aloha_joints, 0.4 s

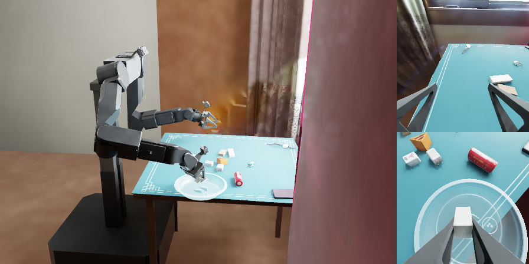R joints -17 55 31 -82 -48 33 36, 418 -345 58, 43 42 -80, 70 -72 1, 29. L joints -3 -4 1 106 5 1 -33, 451 223 118, 94 0 -34, 1 -100 3, 99. Camera 548 -1832 816, -9 94 -34, 100 10 0
[-0.055, -0.066, 0.021, 1.843, 0.092, 0.017, -0.569, 0.99, -0.292, 0.967, 0.549, -1.432, -0.845, 0.572, 0.628, 0.29]

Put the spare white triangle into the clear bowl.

[-0.055, -0.066, 0.021, 1.843, 0.092, 0.017, -0.569, 0.99, -0.289, 0.953, 0.554, -1.413, -0.827, 0.578, 0.611, 0.19]
